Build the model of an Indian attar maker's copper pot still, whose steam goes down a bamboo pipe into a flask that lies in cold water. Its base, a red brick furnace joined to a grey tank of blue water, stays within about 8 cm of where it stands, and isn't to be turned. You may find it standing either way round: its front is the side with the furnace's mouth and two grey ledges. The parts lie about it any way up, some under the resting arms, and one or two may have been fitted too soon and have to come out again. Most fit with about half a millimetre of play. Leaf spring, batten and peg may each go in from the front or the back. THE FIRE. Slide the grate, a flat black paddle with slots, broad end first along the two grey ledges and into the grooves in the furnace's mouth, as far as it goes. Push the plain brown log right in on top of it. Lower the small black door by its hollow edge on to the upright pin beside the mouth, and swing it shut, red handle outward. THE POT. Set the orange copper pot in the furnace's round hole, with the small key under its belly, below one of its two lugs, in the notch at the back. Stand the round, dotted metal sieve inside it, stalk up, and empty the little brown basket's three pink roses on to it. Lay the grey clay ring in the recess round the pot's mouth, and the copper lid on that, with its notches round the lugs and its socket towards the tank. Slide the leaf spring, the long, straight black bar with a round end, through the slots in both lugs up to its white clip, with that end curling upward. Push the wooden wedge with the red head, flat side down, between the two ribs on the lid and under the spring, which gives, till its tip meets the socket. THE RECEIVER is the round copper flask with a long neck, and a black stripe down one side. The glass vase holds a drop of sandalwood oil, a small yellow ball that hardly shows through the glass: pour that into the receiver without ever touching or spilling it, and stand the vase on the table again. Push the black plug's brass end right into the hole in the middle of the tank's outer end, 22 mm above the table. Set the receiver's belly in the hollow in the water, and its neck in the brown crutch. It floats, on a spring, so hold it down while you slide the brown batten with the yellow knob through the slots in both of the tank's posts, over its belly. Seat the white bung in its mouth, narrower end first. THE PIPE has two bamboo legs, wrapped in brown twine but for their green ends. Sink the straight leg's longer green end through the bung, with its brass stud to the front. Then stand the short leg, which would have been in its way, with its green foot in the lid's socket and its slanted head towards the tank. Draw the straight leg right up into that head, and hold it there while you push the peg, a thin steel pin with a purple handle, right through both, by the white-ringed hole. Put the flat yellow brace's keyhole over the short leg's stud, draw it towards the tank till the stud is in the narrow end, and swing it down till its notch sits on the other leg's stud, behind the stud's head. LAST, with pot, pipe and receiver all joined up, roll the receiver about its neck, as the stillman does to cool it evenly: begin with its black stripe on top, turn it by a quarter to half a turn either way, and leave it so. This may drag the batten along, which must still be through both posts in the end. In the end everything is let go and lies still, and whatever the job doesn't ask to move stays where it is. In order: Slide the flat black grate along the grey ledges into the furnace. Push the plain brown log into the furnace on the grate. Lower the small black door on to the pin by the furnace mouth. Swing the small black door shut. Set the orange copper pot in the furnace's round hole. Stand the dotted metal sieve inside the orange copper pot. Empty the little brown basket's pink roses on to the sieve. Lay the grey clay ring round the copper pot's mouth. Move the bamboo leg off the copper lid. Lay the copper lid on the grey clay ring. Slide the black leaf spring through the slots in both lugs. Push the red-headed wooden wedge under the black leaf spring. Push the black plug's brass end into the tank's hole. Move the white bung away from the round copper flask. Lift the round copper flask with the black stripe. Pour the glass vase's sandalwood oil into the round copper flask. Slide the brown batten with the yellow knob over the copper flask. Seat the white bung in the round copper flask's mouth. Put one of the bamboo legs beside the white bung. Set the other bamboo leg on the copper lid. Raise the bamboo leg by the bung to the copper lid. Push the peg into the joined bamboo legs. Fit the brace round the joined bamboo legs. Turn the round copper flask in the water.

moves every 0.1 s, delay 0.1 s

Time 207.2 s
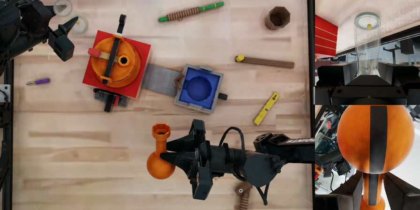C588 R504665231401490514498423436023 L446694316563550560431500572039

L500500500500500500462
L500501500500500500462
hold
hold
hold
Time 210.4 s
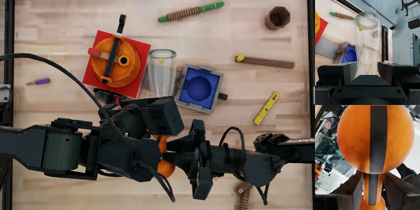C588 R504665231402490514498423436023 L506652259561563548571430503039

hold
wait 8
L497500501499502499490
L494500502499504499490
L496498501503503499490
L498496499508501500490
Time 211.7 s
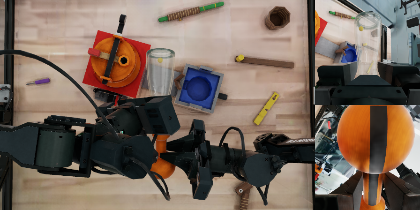C588 R504665231402490514498423436023 L505651259563562546570428502039

L499496498511499500490
L500496499512499500490
L500496498511500500490
L500497499511500500490
L500497498511500500490
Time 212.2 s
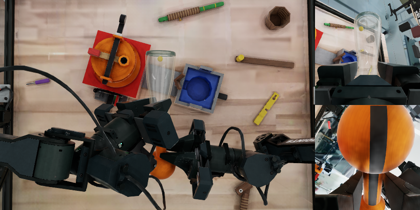C588 R504665231402490514498423436023 L505649258563553556570429488039

L500497498511499500490
L499496497511499500490
L499497497511499501490
L500497497512500501490
L500497497512500500490
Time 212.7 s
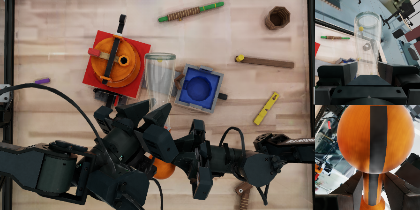C588 R504665231402490514498423436023 L505646256563541566570433475039

L500498497511500500490
L499497497511499500490
L499497497511499500490
L499497497510499500490
L500498497509500500490
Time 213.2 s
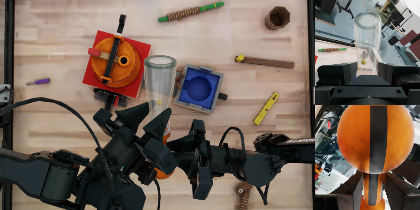C588 R504665231402490514498423436023 L505645254563528573570439463039

L500498498508500500490
L500499497508500501490
L500499498507500500490
L500500498505500500490
hold
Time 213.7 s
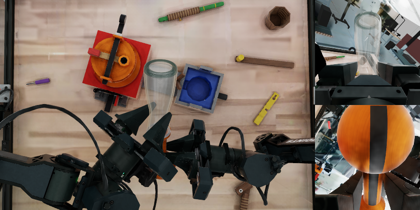C588 R504665231402490514498423436023 L505644253563518575570445455039

hold
hold
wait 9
R505497497500499500490 L497496497
R511495495500498499490 L494492496499501499490
R518504487499497497490 L486489503493502495490
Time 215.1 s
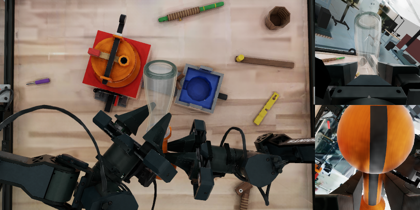C588 R506664229401490513499423436023 L504642252563517575570445454039

R523515479498495494490 L481488510488502491490
R523529475501494490490 L474495524480498485490
R522538473504494487490 L471502534474495480490
R514534484508494485490 L468511542469492477490
R507524495511494486490 L466515544467491476490
